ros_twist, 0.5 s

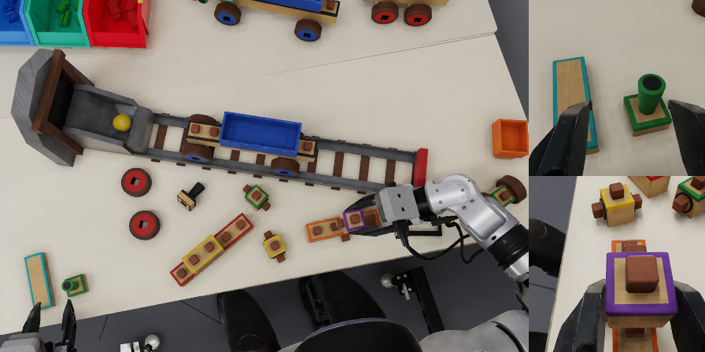R 214 -99 77, -3 87 -49, 100 3 -1, 31. L 162 400 61, 92 -6 -38, -7 -100 -2, 43. Camera 138 62 822, 23 -4 -97, -17 -98 0

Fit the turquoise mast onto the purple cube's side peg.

right_twist: {linear: {x: 0.000, y: 0.000, z: 0.000}, angular: {x: 0.00, y: 0.00, z: 0.00}}
right_gripper: {position: 0.000}
left_twist: {linear: {x: -0.018, y: 0.031, z: -0.019}, angular: {x: -0.05, y: 0.13, z: 0.20}}
left_gripper: {position: 0.044}
